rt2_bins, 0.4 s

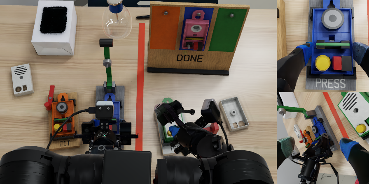R 232 -68 154, 62 46 -63, -40 -51 -76, 71. L 259 82 38, 71 2 -70, 2 -100 0, 60. Camera -99 -8 1012, 42 1 -91, 2 -100 0

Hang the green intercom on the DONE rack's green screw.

0 140 122 116 78 142 171 56 127 127 128 129 129 128 53
